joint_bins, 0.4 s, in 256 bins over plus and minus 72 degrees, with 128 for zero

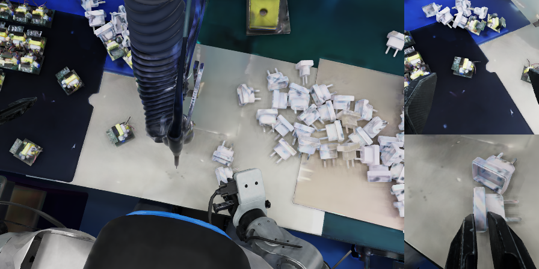R joints 12 -43 38 -48 52 36 -29, 152 -45 29, 55 49 -68, 45 -86 -25, 10. L joints 8 61 52 0 -12 45 -85, 228 355 164, 69 -39 -61, -46 -89 5, 82. Camera 100 -6 718, 20 4 -98, 21 -98 0

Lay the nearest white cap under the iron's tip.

130 123 123 120 134 129 125 0 128 128 128 128 128 128 128 255
